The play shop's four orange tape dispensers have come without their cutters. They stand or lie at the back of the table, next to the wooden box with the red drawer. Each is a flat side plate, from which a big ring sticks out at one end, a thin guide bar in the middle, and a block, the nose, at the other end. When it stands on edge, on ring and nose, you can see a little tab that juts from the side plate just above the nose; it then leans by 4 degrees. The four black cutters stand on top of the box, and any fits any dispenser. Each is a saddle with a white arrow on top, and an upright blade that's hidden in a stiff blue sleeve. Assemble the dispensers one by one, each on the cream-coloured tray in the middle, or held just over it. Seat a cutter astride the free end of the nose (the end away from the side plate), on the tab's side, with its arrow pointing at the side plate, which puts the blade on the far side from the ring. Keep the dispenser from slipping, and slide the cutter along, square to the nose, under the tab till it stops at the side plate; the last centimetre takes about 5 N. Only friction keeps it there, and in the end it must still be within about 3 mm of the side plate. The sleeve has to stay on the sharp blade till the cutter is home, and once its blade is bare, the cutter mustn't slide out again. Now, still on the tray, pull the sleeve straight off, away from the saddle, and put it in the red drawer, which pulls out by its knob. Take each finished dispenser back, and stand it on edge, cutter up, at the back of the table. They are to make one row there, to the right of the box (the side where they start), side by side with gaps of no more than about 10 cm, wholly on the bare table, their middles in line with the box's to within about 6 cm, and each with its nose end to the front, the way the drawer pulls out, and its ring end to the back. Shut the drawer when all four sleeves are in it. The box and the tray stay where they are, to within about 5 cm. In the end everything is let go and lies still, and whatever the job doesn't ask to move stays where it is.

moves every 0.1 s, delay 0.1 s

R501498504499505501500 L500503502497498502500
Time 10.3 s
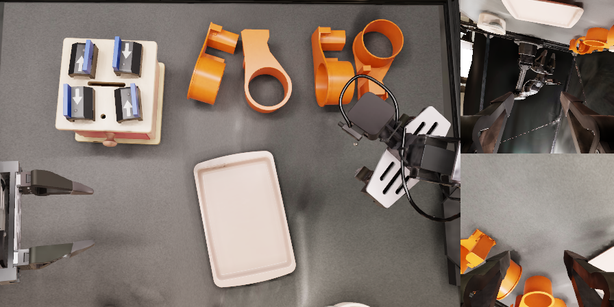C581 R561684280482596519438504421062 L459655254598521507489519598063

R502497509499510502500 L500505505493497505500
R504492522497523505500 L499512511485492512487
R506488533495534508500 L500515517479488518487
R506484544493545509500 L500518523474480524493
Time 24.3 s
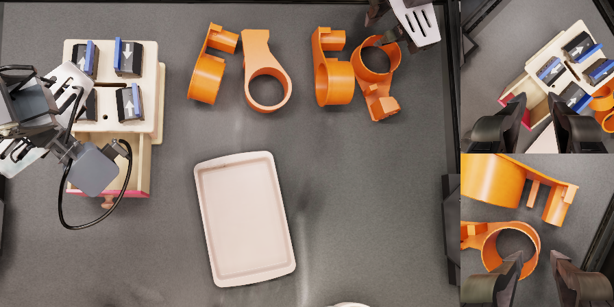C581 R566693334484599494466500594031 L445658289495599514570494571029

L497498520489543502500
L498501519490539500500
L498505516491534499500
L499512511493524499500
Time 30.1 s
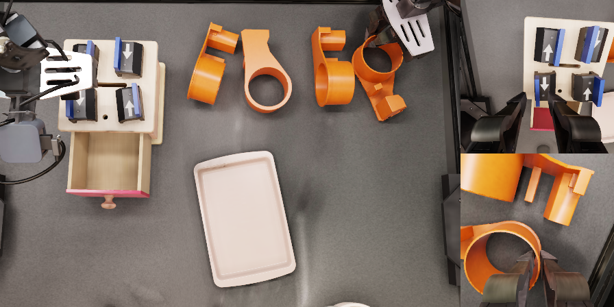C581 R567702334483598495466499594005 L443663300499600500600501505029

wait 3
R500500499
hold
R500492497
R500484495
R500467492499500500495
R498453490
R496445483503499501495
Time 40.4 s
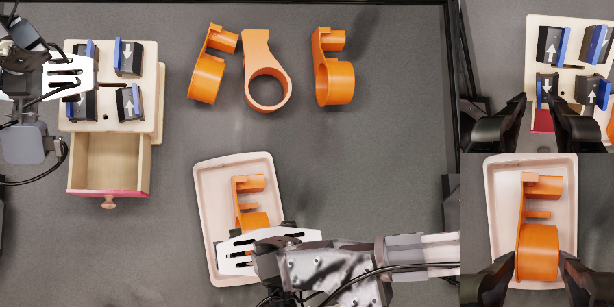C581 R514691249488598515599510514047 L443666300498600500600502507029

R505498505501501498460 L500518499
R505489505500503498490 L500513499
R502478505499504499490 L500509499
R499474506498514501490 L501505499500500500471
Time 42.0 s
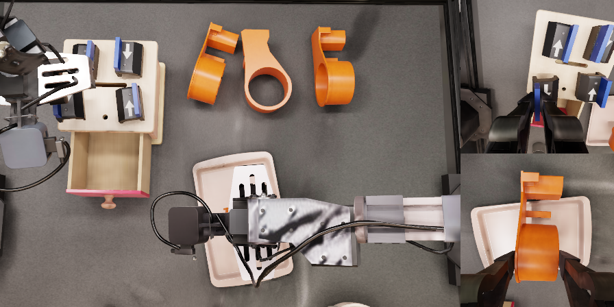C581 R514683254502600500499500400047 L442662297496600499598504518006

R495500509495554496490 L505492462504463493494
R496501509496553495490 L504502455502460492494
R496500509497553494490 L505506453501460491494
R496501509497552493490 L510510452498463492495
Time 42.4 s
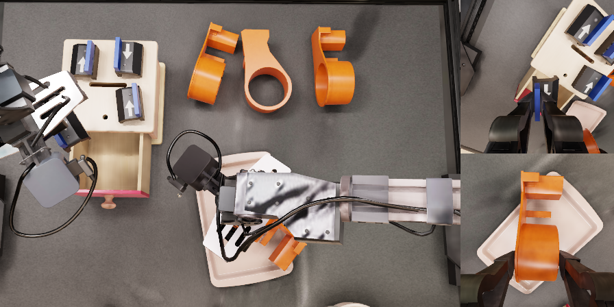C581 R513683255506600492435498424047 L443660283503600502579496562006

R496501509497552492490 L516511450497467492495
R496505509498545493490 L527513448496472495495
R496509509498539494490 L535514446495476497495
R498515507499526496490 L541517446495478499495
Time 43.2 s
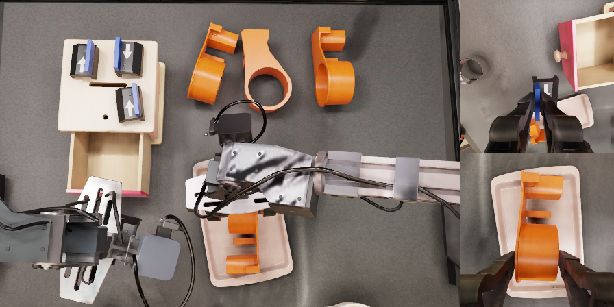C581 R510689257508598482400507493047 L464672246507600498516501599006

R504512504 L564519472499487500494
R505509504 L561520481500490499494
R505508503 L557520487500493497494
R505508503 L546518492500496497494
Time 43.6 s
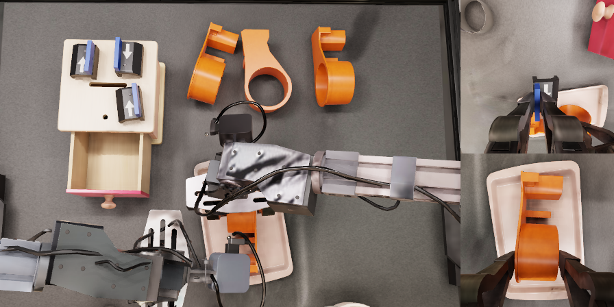C581 R510691257507598482400506494047 L483681238504600499500501600006

R505507503 L538515497500498496494
R505507504 L526508499500499496494
R505507504 L519501500500499496494
R505507504 L513496500500499496494
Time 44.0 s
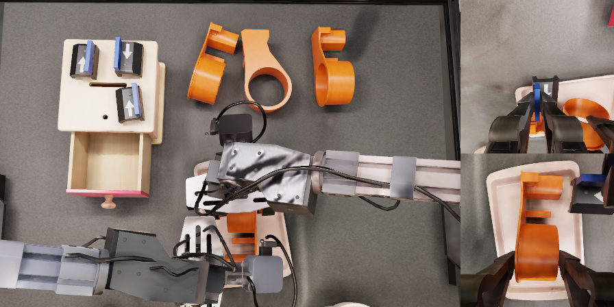C581 R510691257507598482400506494047 L493688236504600499498501600006

R506508503 L511493501500499496494
R505508503 L510492501500499496494
R505507503 L508493501500500497494
R505507503 L508492501500500496494
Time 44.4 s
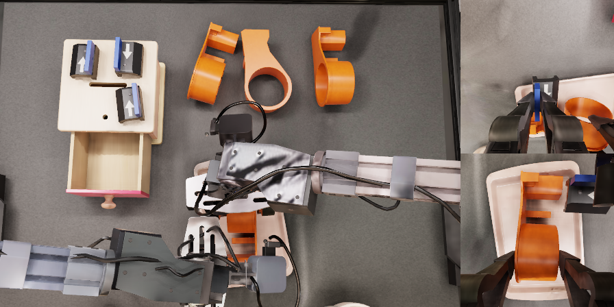C581 R510691257507598482400506494047 L494689236504600499498501600006

R505507504 L508491501500499496494
R505507504 L507492501500499497494
R505507504 L508491501500500496494
R505507503 L508491501500500496494
R506508503 L507492501500500497494
R505507504 L507491501500499497494
R505507503 L507491501500499497494
R506508504 L508491501500500496494
R506508503 L508491501500500496494
R505508503 L508492501500499496494
R505507504 L507492501500499497494
R505507503 L507491501500500496494
R506508503 L507492501500500497494
R505507503 L507492501500500497494
R505508503 L507492501500499497494
R505508504 L507492501500499496494
R505507504 L507492501500500496494
R506508504 L507491501500500496494
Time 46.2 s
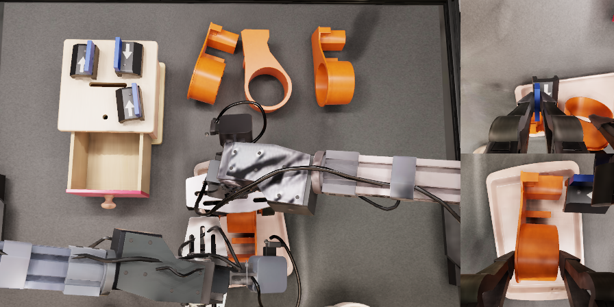C581 R510691257507598482400506494047 L494689236504600499498501600006

R505508503 L507491501500500497494
R505507503 L506492501
R505508502 L507492500500499497494
R506508501 L509492499499499496494
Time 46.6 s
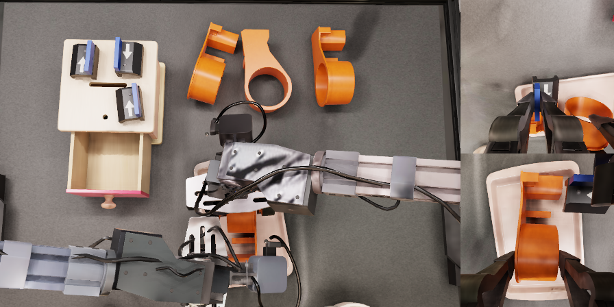C581 R510691257507598482400506494047 L494689236504600499498501600006

R505508500 L511491495499499496494
R505508498 L514490492499499496494
R504507496 L515490489499499496494
R504507495 L514490485499499496494
R505508494 L513490486499500496494
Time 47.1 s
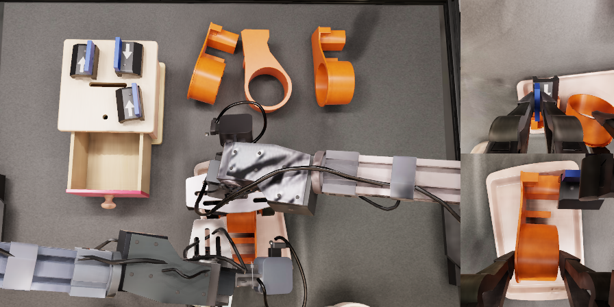C581 R510691257507598482400506494047 L496689235505600498496502600006

R505508494 L512490488499500496494
R504508494 L510490492499500496494
R504507494 L509490495499500496494
R504508494 L508491496500500497494
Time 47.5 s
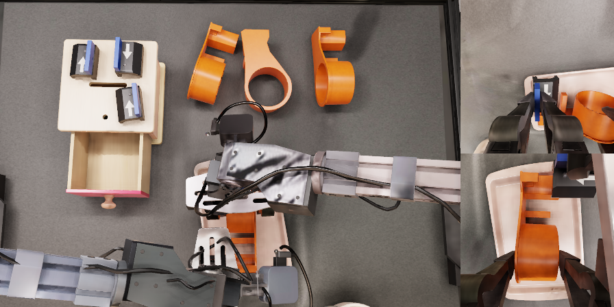C581 R510691257507598482400506495047 L498689232506600497496503600006

R505508494 L507491497500500497494
R505508494 L506491497500500497494
R505508494 L507491496500500496494
R504507494 L507491496500500496494
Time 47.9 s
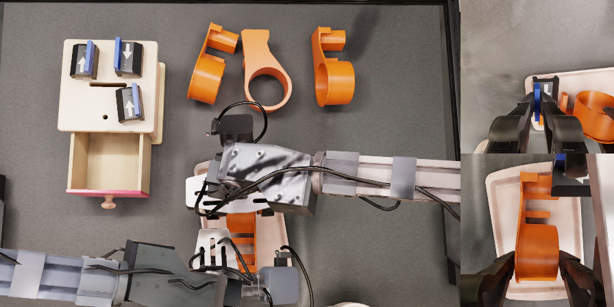C581 R510691257507598482400506495047 L498689232505600497495503600006

R504507494 L507491496500501496494
R504507494 L507491497500501496494
R505508494 L506491498500500497494
R505508494 L506491497500500497494
R505508495 L506491497500501497494
R504507494 L507491498500500496494
R504507494 L507491498500500496494
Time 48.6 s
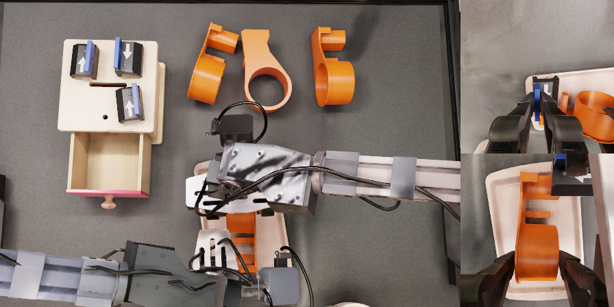C581 R510691257507598482400506495047 L498689231505600497495503600006

R505508494 L507491497500501496494
R505508494 L506491497500501497494
R505508495 L507490498500500496494
R504507495 L507491498500500497494
R504507495 L507491497500501496494
R505508494 L506491498500500496494
R505508494 L506491497500501496494
R504507495 L506491498500500497494
R504507494 L505491498500500497494
R505508494 L506491497500501497494
R505508494 L506491497500501497494
R505508494 L506491497500500496494
R504507495 L507490497500500496494
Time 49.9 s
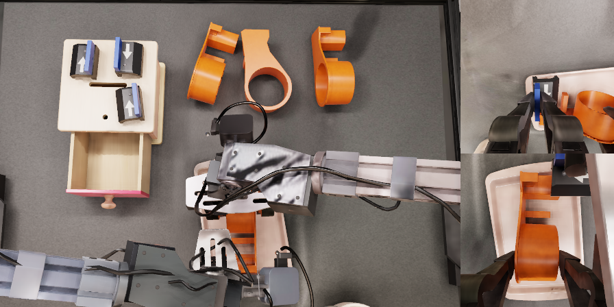C581 R510691257507598482400506495047 L498689231505600497495503600006

R504507495 L506491498500500496494
R505508494 L506491498500501497494
R505508494 L507490497500501496494
R505508493 L507492498500501496494
R504507493 L507492498500501496494
R504507493 L508494498501501496494
R504507492 L508496499501501496494
R504508491 L509497499501501496494
R505508491 L508497499501501496494
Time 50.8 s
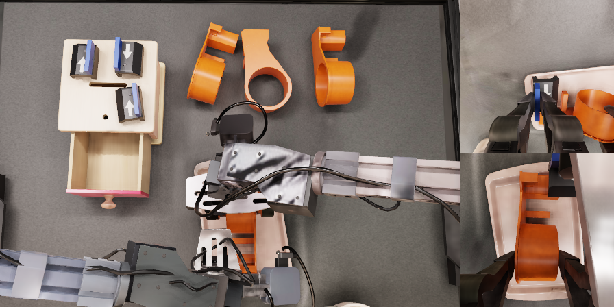C581 R510691257506598482400506495047 L499689232506600498496503600006

R505508491 L508497498501501496494
R505507491 L507498498500501497494
R505507492 L507498498500501497494
R505507492 L507498498500501497494
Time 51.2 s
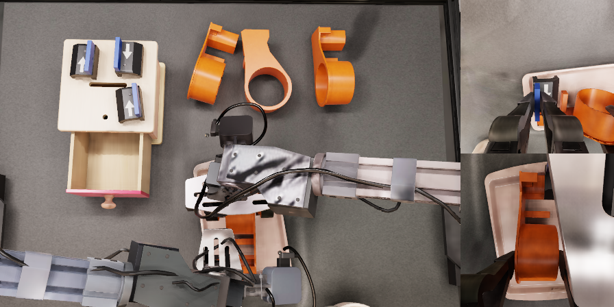C581 R510691257506598482400505495047 L500691232507600498496502600006

R505508492 L507498498500501497494
R505507492 L507498498500501497494
R505507493 L507497498500501497494
R506508493 L507497499500501497494
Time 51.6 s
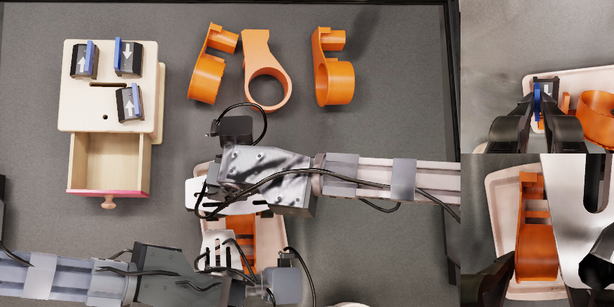C581 R510691257506598482400505495047 L500693232507600498496502600006

R505507492 L507498500500501497494
R505507492 L507499500500501497494
R500500500500500500490 L500500500500500500494
L500500500
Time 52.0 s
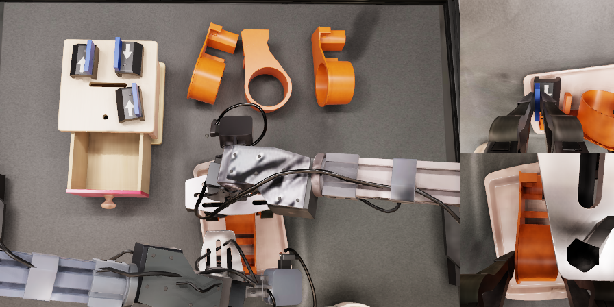C581 R510691257506598483400505495047 L500693231507600498497503600006

hold
L502499500
L502498500
L502497500
L502496501
L503497502
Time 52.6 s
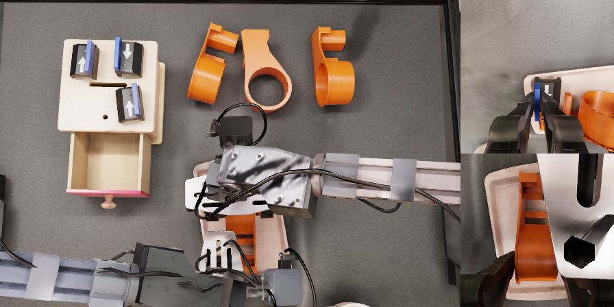C581 R510691257506598483400505495047 L500693231506600498496503600006

L504497501
L507495502500501498494
L510494502500502497494
L513494503500501496494
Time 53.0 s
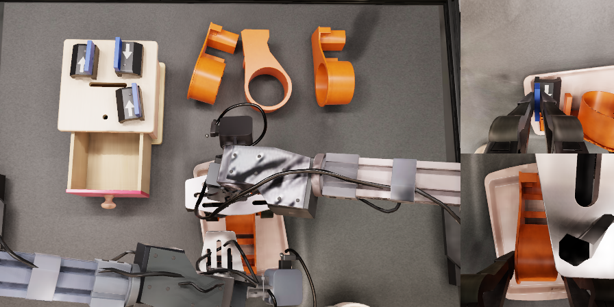C581 R510691257506598483400505495047 L500693231505600498497503600006

R500501499 L516493503500501495494
R500501499500501500490 L518492503500500495494
R499501500500503500490 L519492503500500495494
L515493504500500496494
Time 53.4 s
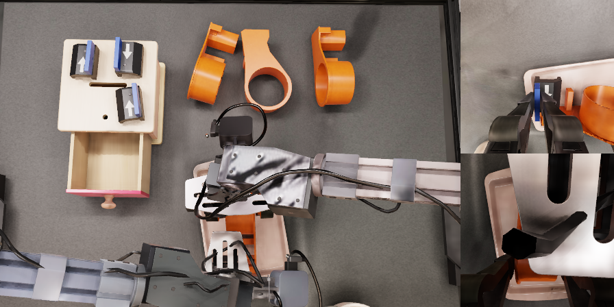C581 R510691257506598482400505496047 L503693231507600497498503600006

R498501500500503500490 L515492504500500495494
R497501500500504500490 L517492503500500495494
R497501500500503500490 L515492504500500495494
R496501500500504500490 L516493503501500496494
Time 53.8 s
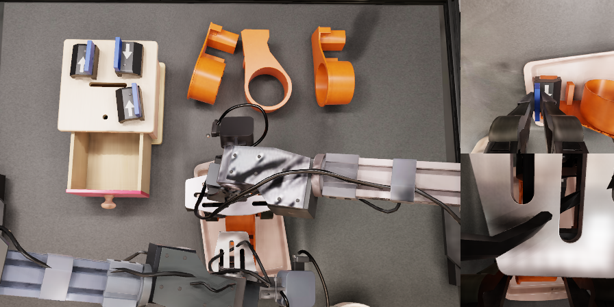C581 R509691256506598482400506497047 L506693231508600497498503600006

R495501500500505500490 L518493504501500495494
R495501501500504500490 L516492504500500495494
R495501501500505501490 L519492505500499494494
R494501501500506501490 L522492504500500494494
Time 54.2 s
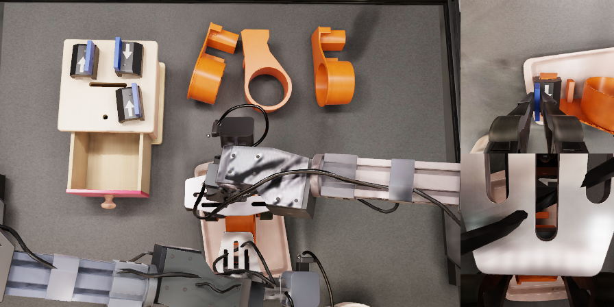C581 R510691256507598482400507498047 L507693231508600497498503600006

R493501501500506501490 L521491504500500493494
R492501502501507502490 L522492505501500493494
R500500500500500500490 L500500500500500500494
L500500500
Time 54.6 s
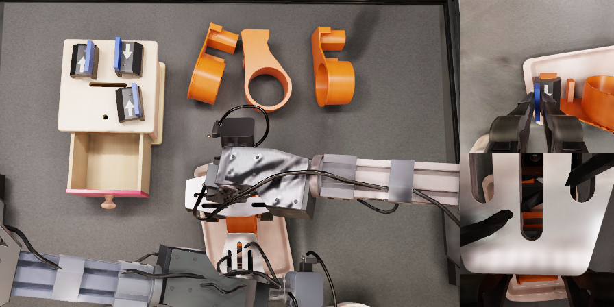C581 R510691256508598482400508499047 L508693230507600497498503600006

L502499501
L503499501
L503498501
L503496501
L504492501
L505489501
L506483501
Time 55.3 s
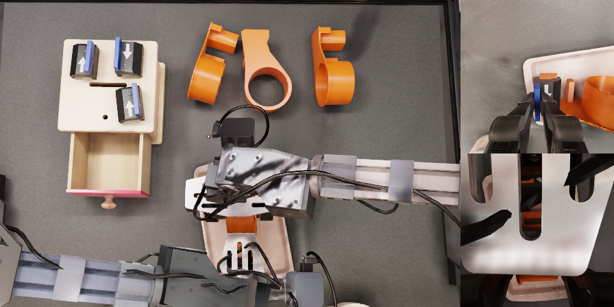C581 R510691256507598482400507499047 L508693230506600497498503600006

L507478501
L507472501500500497494
L506467501500500496494
L495464501500501497494
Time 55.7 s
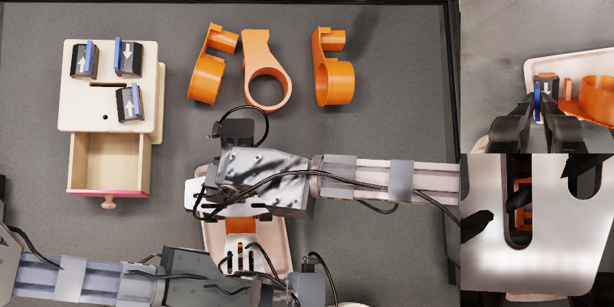C581 R509691256507598482400507499047 L507690230503600497498503600006

L487459500500501497494
R501496501 L471460502500500497494
R501491503 L457464503501499499494
R505481507 L449469513503490497494
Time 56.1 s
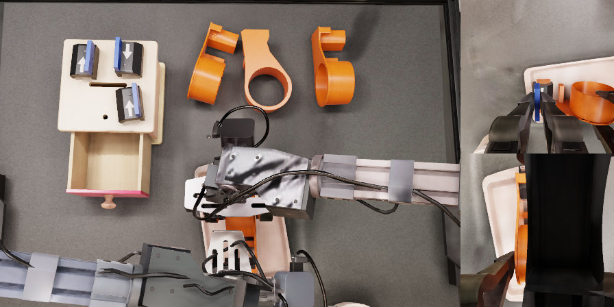C581 R510691256508598482400508499047 L499682232501600498497502600006

R509472510500499500490 L447474522504482495494
R526468516500497500490 L451479536505471490494
R542471522500496500490 L454482548506463487494
R563482526499496499490 L459485555506457486494
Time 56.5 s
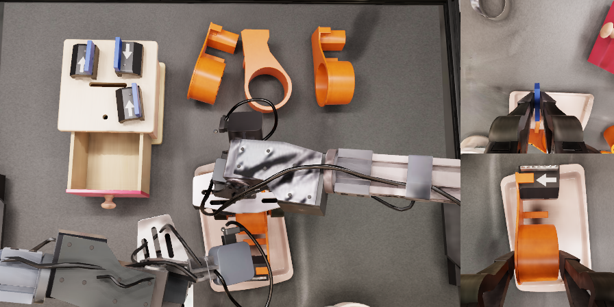C581 R516684258510598481401510496047 L480676239504600503471498596006

R576491527499496498490 L462487556506455486494
R583496526 L467491552506453488494
R585499525499499500490 L471493551505450491494
R584501524499503502490 L476496547506451493494
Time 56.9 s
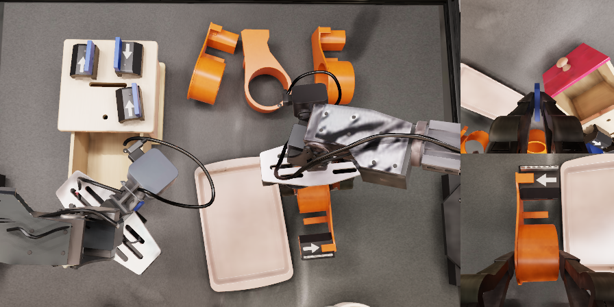C581 R541681267513597481401511491047 L466674257511598515422499562006

R584503525499506503490 L478498546506452495494
R572504533501508503490 L484504538506463497494
R561506539501509503490 L487511532505473498494
R541509551501507501490 L492520524504485499494
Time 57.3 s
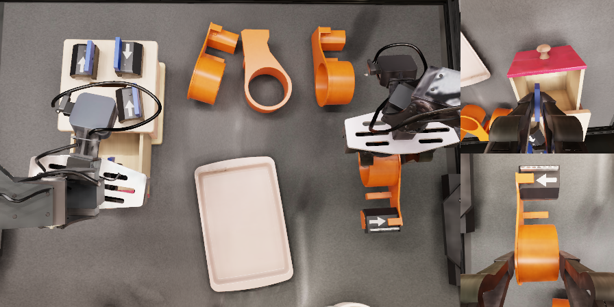C581 R566680278507598480400506497047 L459675271505597525401502511006

R526512560500505500490 L495529518502493500494
R513514563 L498535514
R506515564 L499537514
R503517555 L500536514
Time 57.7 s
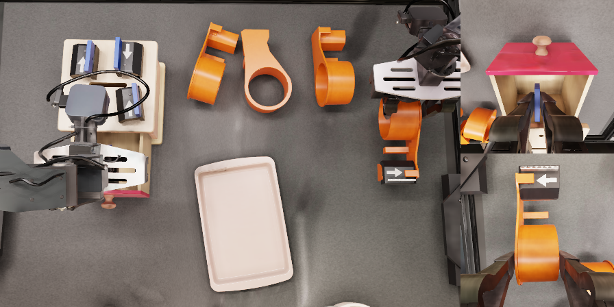C581 R574684298504598481400505502047 L457685276502596527400502501006

R503518547 L500534513
R502517532500499500490 L500526510
R502515522 L500519508
R502511512 L500511505501501500514
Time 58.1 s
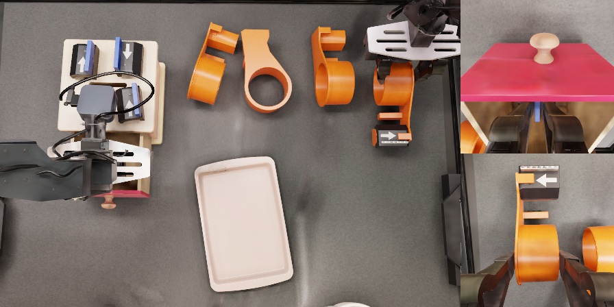C581 R574690312505598480400505502047 L457696279502596527400502501006

R501508508 L500506504501500500509
R502506505500500500517 L500499502501500500505
R502504504501500500517 L500495501
R502500504500500500514 L501482497
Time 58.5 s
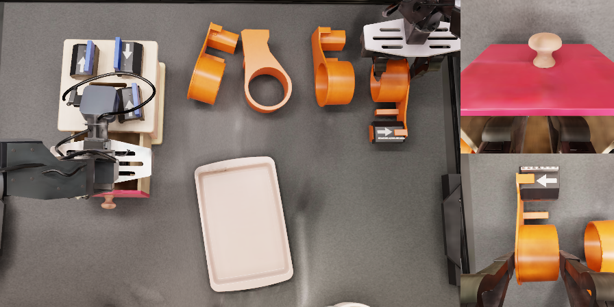C581 R574692314505598481400505501054 L457698280502596527400501501015

R502497504 L503468495502501499500
R502487505 L506453492502501497500
R502479505500499500500 L508445489502502496500
R500471506502490502500 L508439493500500494500
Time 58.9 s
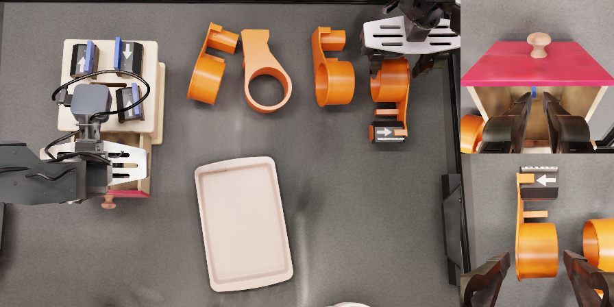C581 R574690315505598480400505501062 L456688278500596527400500500014

R497467505503481504500 L508436498498498492500
R493474504504465507500 L512440513495494492500
R488482502505453508500 L517444526492491494500
R485490501506444509500 L523458541488490499514
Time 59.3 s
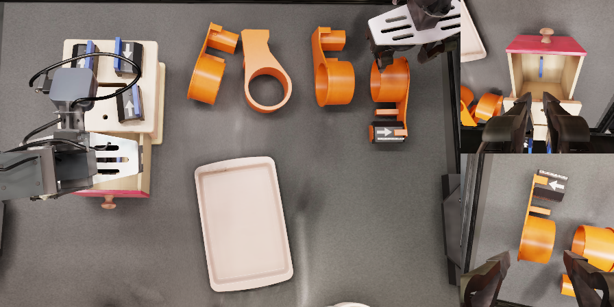C581 R573681316505599484404500470062 L459668277506597523400507497014

R483493501506440508500 L529469549484490502514
R484496501506438507500 L527486545485493502508
R485497500506438506500 L523496538488496500500
R485498499506438504500 L516504523493498499500
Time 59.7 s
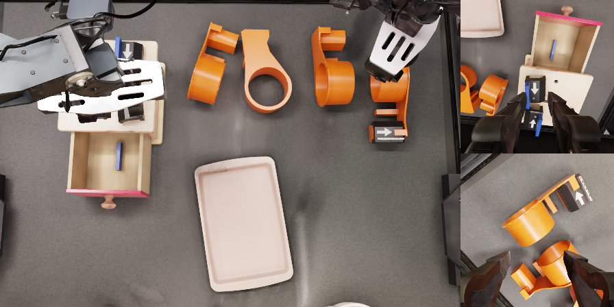C581 R567679317503600494453496412062 L467660293502600505401502485028

R486498498507439503500 L511508513497499498500
R486499497507439501500 L507505506
R485499498507439501500 L505500505
R486500497507438499500 L503498504
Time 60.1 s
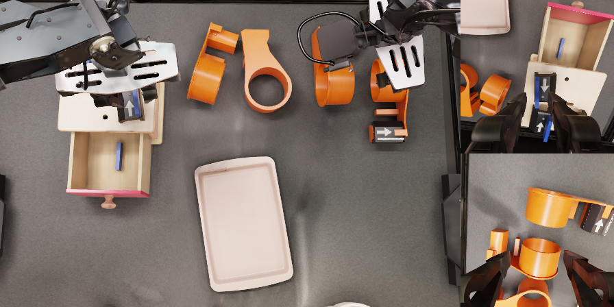C581 R560677317500600504531504405062 L470664296502600499401502484028

R486500497507439498500 L501497504
R486500497508440497500 L501497504
R487502497508442496500 L501497504
R489508497507451496500 L501497504
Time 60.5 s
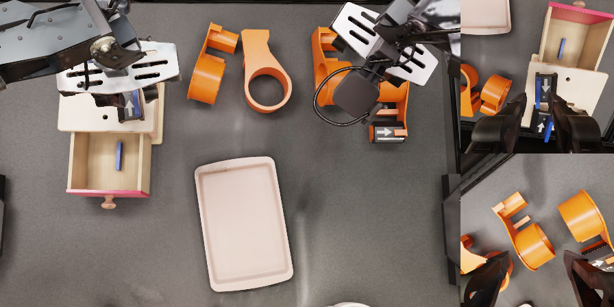C581 R554677317495599512589510456062 L470664296502600499401502484028

R492513497506460496500 L501497504
R496517498504475497500 L501497504
R499521497502487497500 L501497504
R502518497500495498500 L501497504
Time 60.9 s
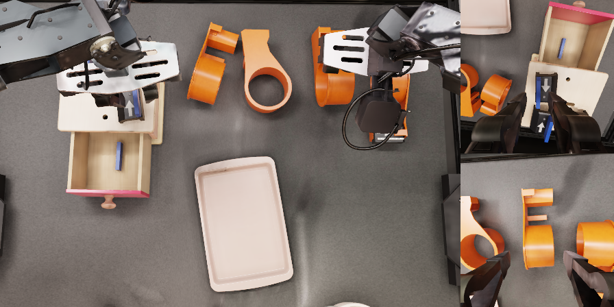C581 R550679316491598518600509499062 L470664296502600499401502484028

R503512496499497498500 L501497504
R504508497 L501497503
R504508497498499498500 L501497504
R504508496 L500497503
